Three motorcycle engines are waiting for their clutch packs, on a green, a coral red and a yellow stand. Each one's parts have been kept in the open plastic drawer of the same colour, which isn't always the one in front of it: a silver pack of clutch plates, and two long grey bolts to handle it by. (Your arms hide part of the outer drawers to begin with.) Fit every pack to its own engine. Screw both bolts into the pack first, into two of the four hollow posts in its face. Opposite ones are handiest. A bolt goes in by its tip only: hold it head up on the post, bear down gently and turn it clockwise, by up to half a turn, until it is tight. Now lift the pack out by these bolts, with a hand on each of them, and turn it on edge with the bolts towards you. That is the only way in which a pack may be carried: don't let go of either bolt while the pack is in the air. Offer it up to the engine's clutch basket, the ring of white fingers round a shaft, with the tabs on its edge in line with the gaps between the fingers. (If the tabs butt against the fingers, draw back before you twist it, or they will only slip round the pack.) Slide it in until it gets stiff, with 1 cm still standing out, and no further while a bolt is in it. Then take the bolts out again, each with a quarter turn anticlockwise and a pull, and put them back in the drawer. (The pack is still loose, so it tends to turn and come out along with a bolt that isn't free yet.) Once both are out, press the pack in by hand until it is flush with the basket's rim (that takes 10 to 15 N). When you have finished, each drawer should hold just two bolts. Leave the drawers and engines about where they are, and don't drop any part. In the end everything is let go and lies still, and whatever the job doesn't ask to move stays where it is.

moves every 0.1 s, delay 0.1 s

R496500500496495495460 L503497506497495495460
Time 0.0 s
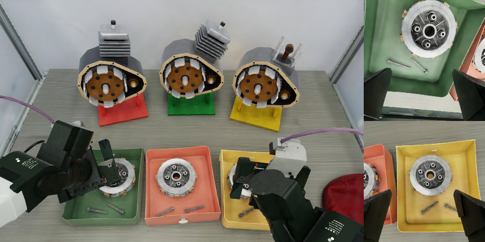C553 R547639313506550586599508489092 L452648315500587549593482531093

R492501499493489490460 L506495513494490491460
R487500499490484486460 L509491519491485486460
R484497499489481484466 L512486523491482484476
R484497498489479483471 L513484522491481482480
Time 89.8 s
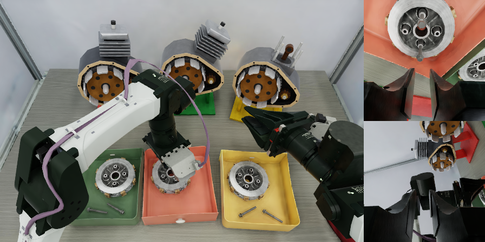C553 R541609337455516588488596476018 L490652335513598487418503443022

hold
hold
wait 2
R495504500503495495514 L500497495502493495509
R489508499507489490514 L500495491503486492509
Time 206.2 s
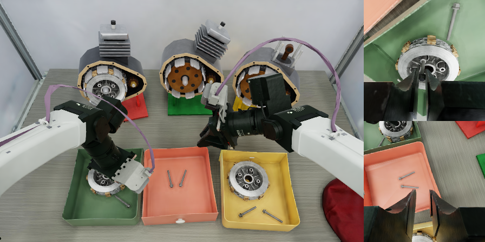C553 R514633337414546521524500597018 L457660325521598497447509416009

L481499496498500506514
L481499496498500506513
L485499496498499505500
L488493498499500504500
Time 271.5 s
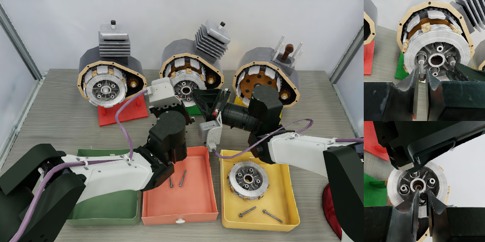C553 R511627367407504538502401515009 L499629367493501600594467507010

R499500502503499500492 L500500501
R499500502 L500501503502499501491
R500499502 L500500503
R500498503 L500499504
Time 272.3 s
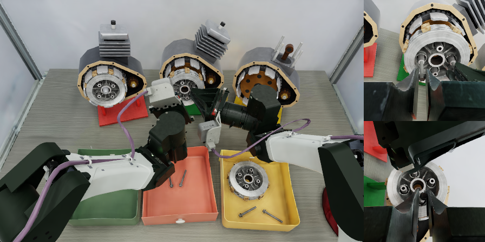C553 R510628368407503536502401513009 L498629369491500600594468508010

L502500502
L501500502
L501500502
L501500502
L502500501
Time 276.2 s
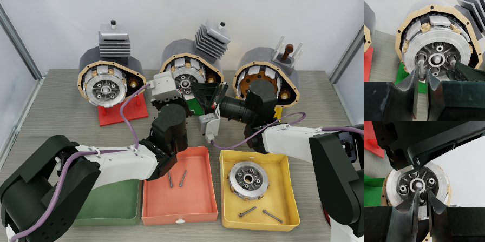C553 R510629375407502537503401512009 L499631376492499600594468508010

hold
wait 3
R499500500500500500524
R497500498500500500524
R497500498500500500521
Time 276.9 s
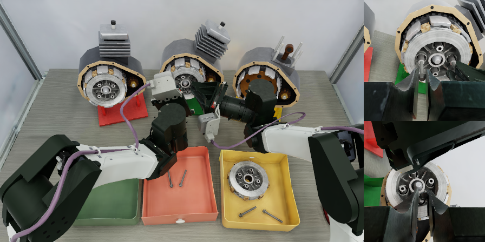C553 R510628376407501537503400509021 L499631376492499600595468508010

R498510497496500499500
R501511496495501499500
R505510494495501499500
R507510490495501499500
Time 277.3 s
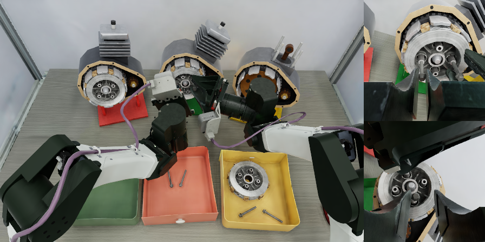C553 R510626376407499537504400507033 L499631376492499600595469507010

R510509486495501499500
R515507480494502499500
R520505475491504500500
R525500478486510502500
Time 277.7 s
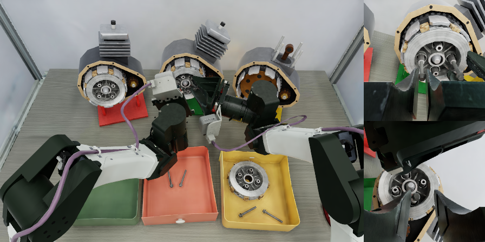C553 R511626374407498537504400505033 L499631376492499600595469507010

R530495485482515505500
R531491493479520507500
R533508498470523508500
R535539505459525508500
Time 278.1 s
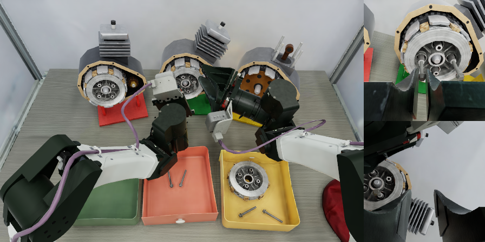C553 R517603367411484543515401493032 L499631376492498600595470507010

R536559509453526508500
R528571511455521504500 L500499500501501499521
R521577509459515501500 L500499500501501499521
R515582508462510498500 L500499500501500499519
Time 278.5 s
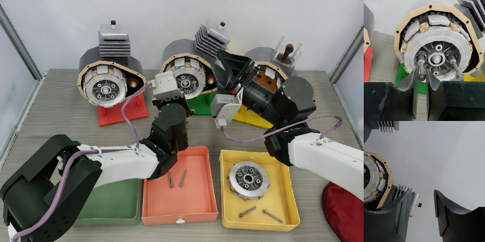C553 R523597367420480556525403500032 L500631376493498600595470506019

R512586507464508497500 L496499500
R509585505465507496500 L493499500501496499500
R508583504466506496500 L493499499500496499500
R507578503469505495500 L494500499500497499500
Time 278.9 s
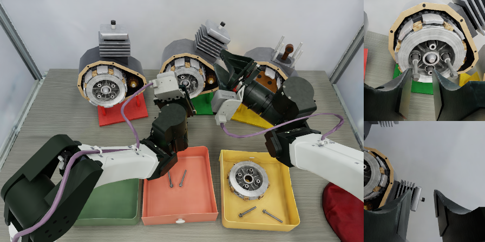C553 R525602368423483562527404508032 L501630376496497600595469503030

R514559503469509499500 L496501498
R519539502471514502500 L497502497
R523520501472518505500 L498502497
R525505498475519506500 L499502497
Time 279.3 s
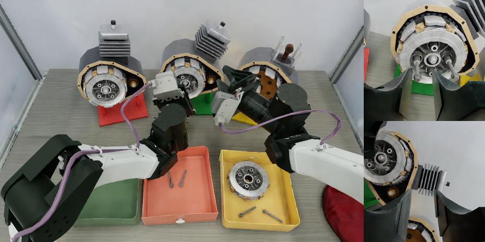C553 R529611370429494571531408523032 L500630376494497600595468505030

R518506497479514504500 L499503498
R514510498479512504500 L498503498496500505500
R510512500480511503500 L497503499494500509500
R509510499481511503500 L496503499493501512500
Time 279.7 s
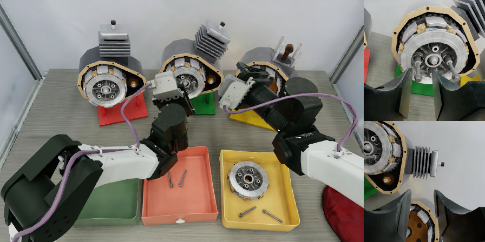C553 R536608369444499583544415529032 L500631376493498600595469506030

R505506497485508502500 L497500499494501511500
R504503495486506501500 L499494499495502511500
R503503495487505501500 L501489499496502510500
R503503495487505501500 L502486499496503510500
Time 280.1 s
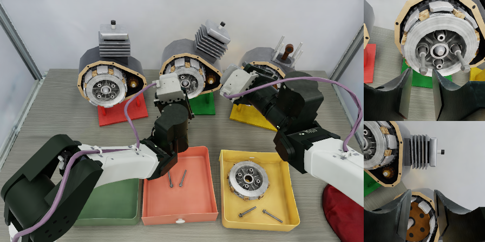C553 R539606369452503587551420531032 L500635376493504600598479507030

R502502495487505501500 L502484498496503510500
R501502494487505501500 L502484498497503510500
R500503494488504501500 L502482498498503508500
R499505494490502499500 L501482498499503506500
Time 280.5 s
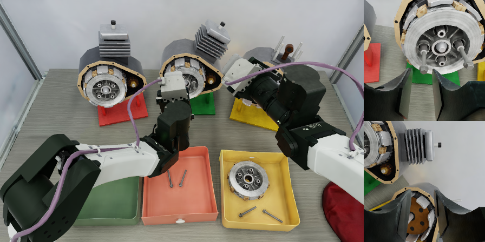C553 R540604369458507590556424532032 L499636376493508599599487508030

R498507494492500498500 L501481498500502504500
R496508495493499498500 L501480498501502502500
R495507495494498498500 L502479499
R494506495494498498500 L502479499
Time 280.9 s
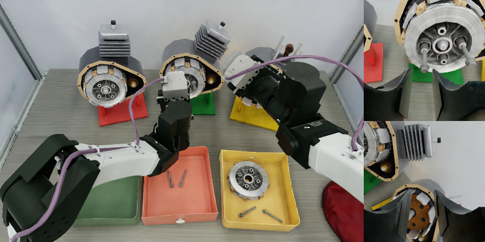C553 R541605369460508591558425532032 L499637376493509599599490508030

R494505494494497497500 L502480500
R495505495495497497500 L501486500
R497505495496498498500 L501496500
R498506496497498498500 L501505500
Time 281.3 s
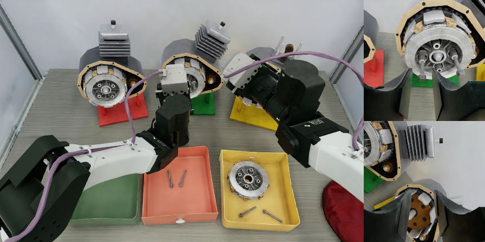C553 R540604369459511591557425535032 L499629376494506600599489506030

R498506498497499498500 L501508499
R499505499 L500507500
R499502500 L500506500
L500506500
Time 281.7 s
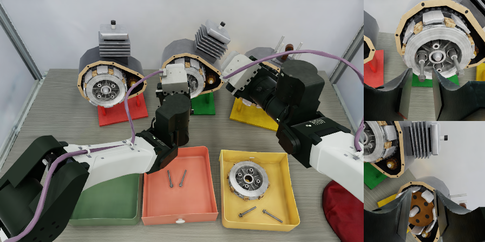C553 R540606368459515590556426537032 L499630376495507600599490506030

L500506500
R499498501 L500505500
L500505500
L500505500
L500505500
